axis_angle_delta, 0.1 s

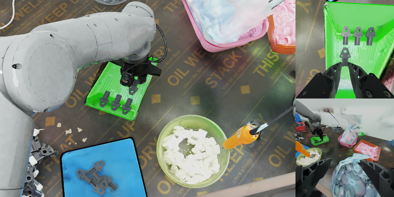R 257 -508 298, 71 40 -58, 51 -86 3, 79. L 465 -20 38, -3 2 -100, 40 92 1, 15. Camera 92 -20 824, 37 -3 -93, -9 -100 0

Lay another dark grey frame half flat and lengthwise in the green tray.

left position: -0.1 0.0 -1.5; rotation: -0.61 0.71 0.36 0.2; gripper: 0.0
